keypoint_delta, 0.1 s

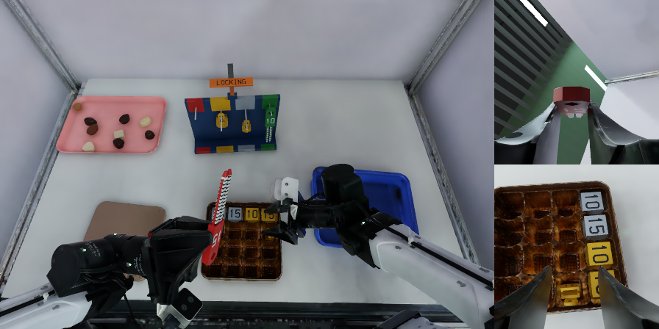R 43 620 211, -92 37 12, 12 -3 99, 41. L -49 382 104, 92 -35 -16, 37 69 62, 26. Camera 737, 0 87 49, 100 0 0

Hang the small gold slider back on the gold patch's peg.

R490492497498492569528493552 L500500500491482484510518516
